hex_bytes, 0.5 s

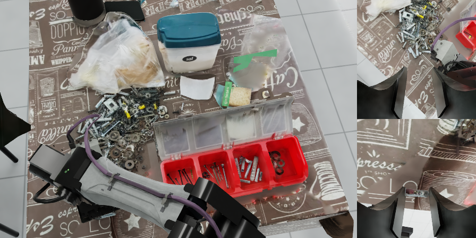R -175 843 206, -5 98 18, 94 -1 34, 36. L -306 631 318, 58 58 57, 79 -22 -57, 38. Camera 868, -2 89 45, 100 2 0

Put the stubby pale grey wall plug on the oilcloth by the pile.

7E07E98977F980480BAA68008008008008008008F6
